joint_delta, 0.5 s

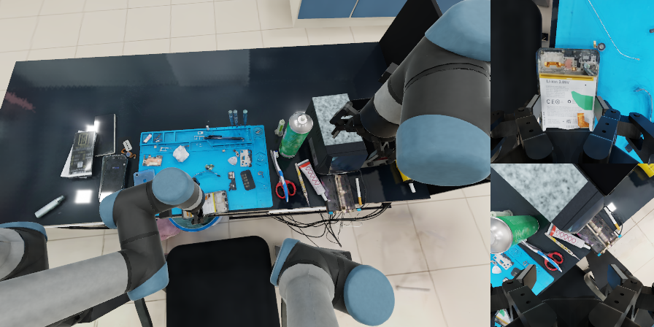R joints -204 -117 117 -88 -91 19, 320 -398 289, -4 0 -100, -67 -74 3, 85. L joints -254 -76 127 -141 -90 -170, 250 4 22, 0 -1 -100, 99 10 0, 63. Camera 138 -138 755, 31 -2 -95, -7 -100 0

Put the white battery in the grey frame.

L500500502500500500513
